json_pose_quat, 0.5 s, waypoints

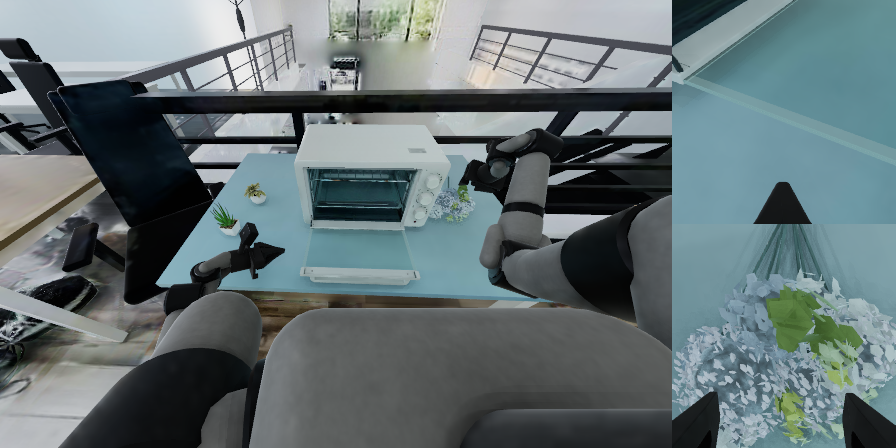R 613 -381 148, 55 -5 -83, -35 -92 -17, 49. L 399 228 74, 48 -82 -33, -86 -50 0, 0. Base. Camera 60 62 555, 68 1 -73, 0 -100 -1
{"right": {"position": [0.613, -0.381, 0.148], "rotation": [0.032, -0.938, 0.194, -0.286], "gripper": 0.049}, "left": {"position": [0.399, 0.228, 0.074], "rotation": [0.291, 0.707, -0.404, 0.502], "gripper": 0.000}, "base": [0.000, 0.000, 0.000]}

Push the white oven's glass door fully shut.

{"right": {"position": [0.614, -0.381, 0.148], "rotation": [0.033, -0.938, 0.193, -0.286]}, "left": {"position": [0.388, 0.214, 0.051], "rotation": [0.295, 0.701, -0.415, 0.499]}}
